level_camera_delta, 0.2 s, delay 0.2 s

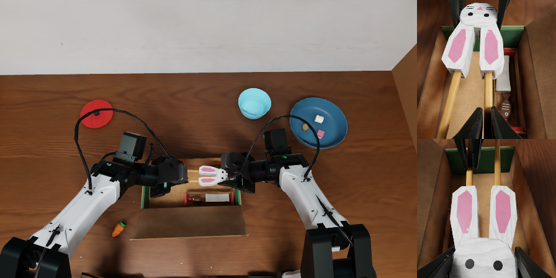R 48 769 226, -83 55 5, 6 0 100, 43. L -63 762 210, 79 61 5, 5 2 -100, 7. Camera 896, 1 91 41, 100 -1 0

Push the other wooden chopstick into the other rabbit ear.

R483486492499494510457 L526488490497508490493
